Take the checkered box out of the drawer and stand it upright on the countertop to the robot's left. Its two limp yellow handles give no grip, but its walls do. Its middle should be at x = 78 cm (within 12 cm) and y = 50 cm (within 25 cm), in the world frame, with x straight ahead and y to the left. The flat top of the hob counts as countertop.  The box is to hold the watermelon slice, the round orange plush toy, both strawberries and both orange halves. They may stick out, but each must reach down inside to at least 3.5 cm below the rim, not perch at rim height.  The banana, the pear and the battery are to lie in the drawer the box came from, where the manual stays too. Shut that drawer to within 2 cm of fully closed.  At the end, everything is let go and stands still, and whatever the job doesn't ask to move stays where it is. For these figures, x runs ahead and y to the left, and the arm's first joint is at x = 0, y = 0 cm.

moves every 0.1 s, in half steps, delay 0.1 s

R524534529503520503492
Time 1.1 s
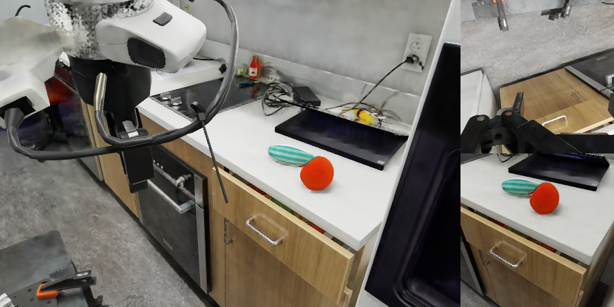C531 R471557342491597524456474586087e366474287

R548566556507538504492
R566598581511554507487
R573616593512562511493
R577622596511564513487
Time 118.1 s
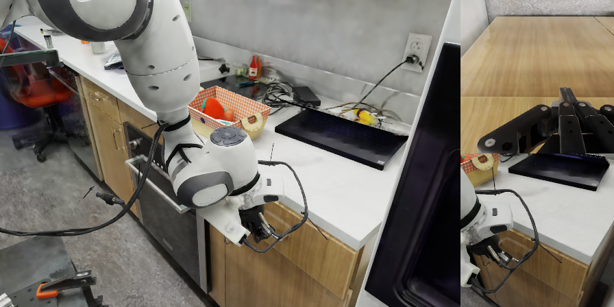C531 R524654409523595519434501575000e457504360

R529502524
R531500524
R536496530
R539494533
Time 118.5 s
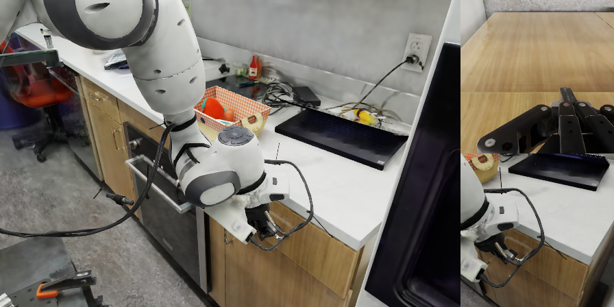C531 R526655411522596519434500575000e458506361

R532494527
R526494521
R517494513
R512494509
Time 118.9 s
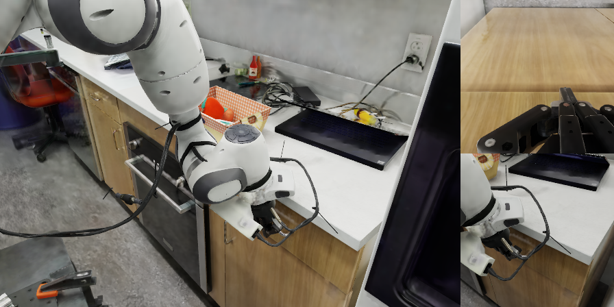C531 R529655414522596520434500575000e458508362

R511494507
R509494506
R509494506
R509494506
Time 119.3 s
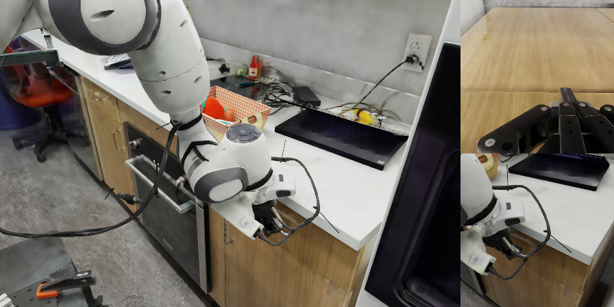C531 R529655414522596519434500575000e458508362

R509494506
R509494506
R509494506
R509494506
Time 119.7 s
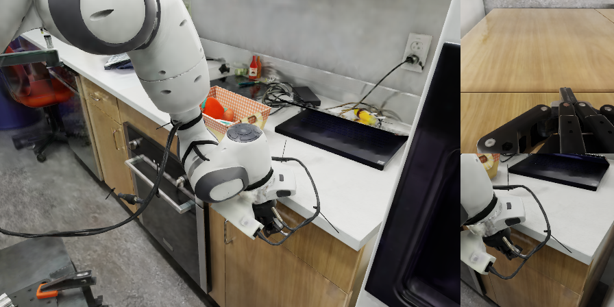C531 R529656414521596519434500575000e458508362

R509494506
R509494506
R484486483
R456478462
R434456442501500496522
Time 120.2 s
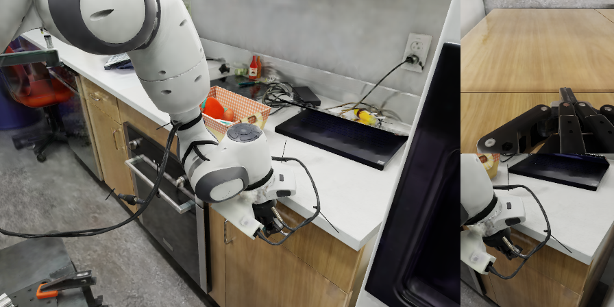C531 R529655413522596519434500575000e457507361

R412438426500500498522
R399414418500498502540
R396396415501498504540
R398384416499498504540
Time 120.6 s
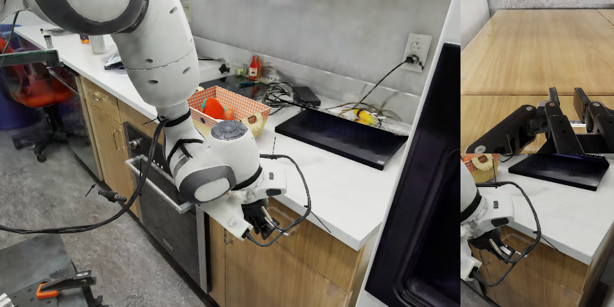C531 R522647407524595520435501576033e454498357

R398378414499498504540
R413410428497496503540
R428444444499496504537
R441476458497496505527
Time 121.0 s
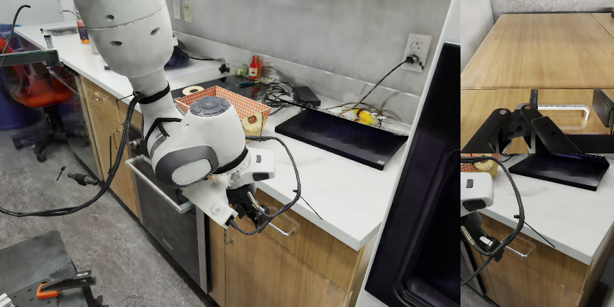C531 R515633401525595520435501576071e447486351

R453494465497496505518
R460502469497496505508
R466502473497496505500
R471498478
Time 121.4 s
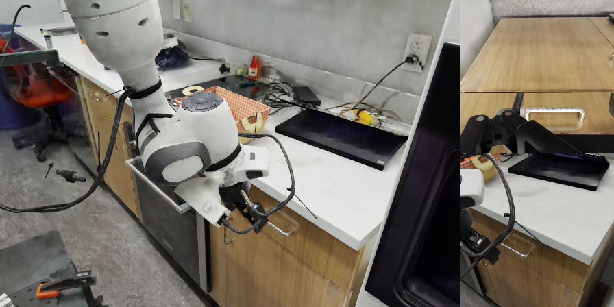C531 R512633398524595520435500576089e445483349

R481494485
R490494491
R495496497
hold
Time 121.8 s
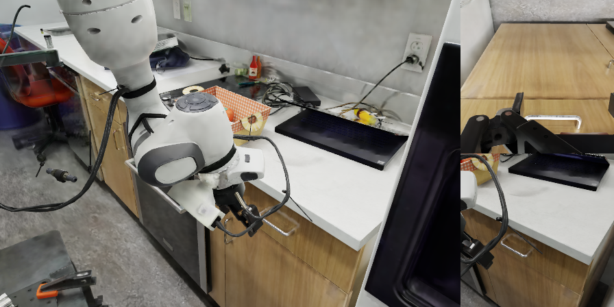C531 R509632396522596519434500575089e444482347

hold
R503504503
R503504503
R503502503
R503502503
R503502503
R503502503
R503502503
R503502503
R503502503
R503502503
R503504503
R501504502
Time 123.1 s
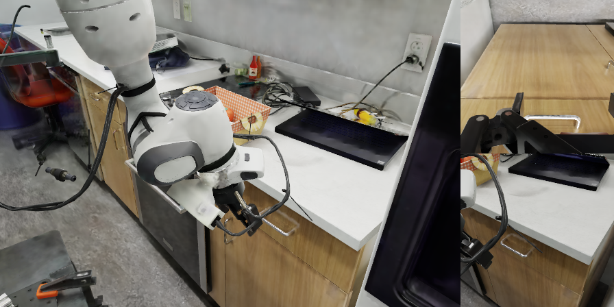C531 R509632396522596519434500575089e444481347

R502504500
R502504500
hold
hold
hold
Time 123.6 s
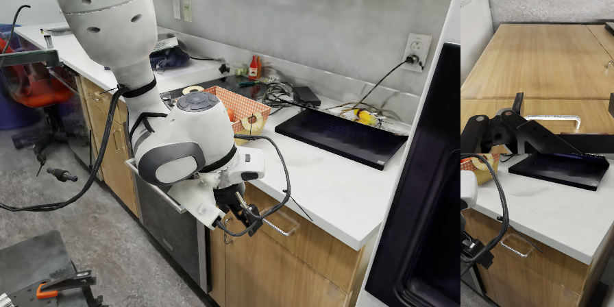C531 R510632397522596519434500575089e444482347

done
